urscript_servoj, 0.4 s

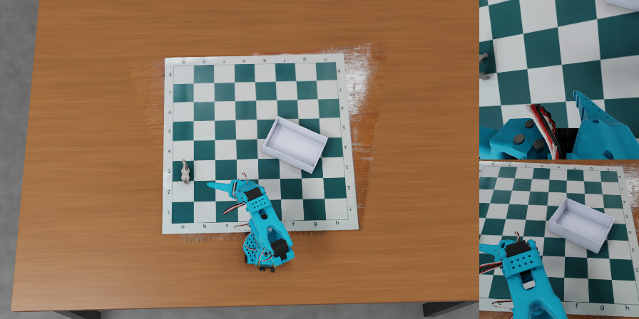R joints -26 -58 68 59 61, 128 69 62, 38 17 -91, -6 -98 -21, 100. Camera -345 58 1629, 33 1 -94, 2 -100 0
servoj([-0.4504, -1.0138, 1.1783, 1.0295, 1.0623])
rq_move(31)

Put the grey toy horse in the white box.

servoj([-0.7340, -0.1190, 0.3561, 1.1587, 0.8577])
rq_move(120)
